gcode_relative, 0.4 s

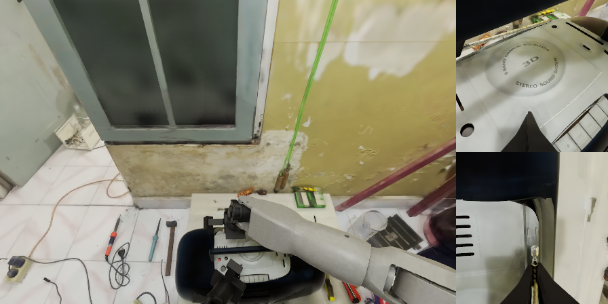R 482 58 220, 12 16 -98, 99 6 13, 5. L 355 29 213, 72 -50 -48, -57 -82 1, 0. Base. Camera 156 61 1035, 65 1 -76, 0 -100 -1

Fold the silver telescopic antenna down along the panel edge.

T1 G91 G1 X0.0 Y-0.2 Z-5.6 A0.1 B-0.3 C0.0 S2.0
